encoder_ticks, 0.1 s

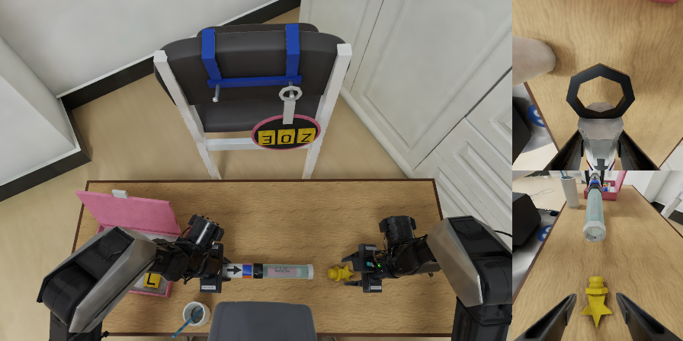R joints 5 119 -46 -5 33 -86, 290 -209 359, -1 57 -82, 100 2 0, 52. L joints -34 118 -54 -4 -10 -121, 284 91 387, 4 -41 -91, 100 1 4, 32. Camera 160 -1 1276, 41 3 -91, 2 -100 -2
2106,3407,1529,1986,2418,1070,52,1664,3392,1437,2003,1937,667,32

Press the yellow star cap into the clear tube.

2104,3413,1529,1983,2420,1070,52,1664,3392,1437,2003,1937,667,18
